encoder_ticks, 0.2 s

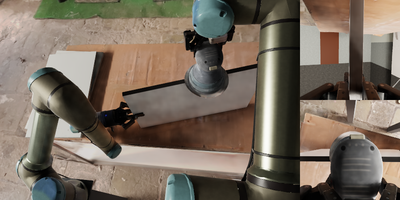R joints 88 -91 67 -67 -91 -16, 460 -235 486, 0 0 -100, -25 97 0, 75. L joints 55 -44 137 -274 -130 1, 373 37 174, 26 -97 0, 97 26 0, 20. Camera -9 -195 1073, 43 19 -88, 11 -98 -16
3048,1018,2808,1288,1018,1868,75,2670,1548,3608,-1069,566,2054,20

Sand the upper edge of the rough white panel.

3030,1017,2806,1287,1017,1850,35,2670,1548,3608,-1069,566,2054,0
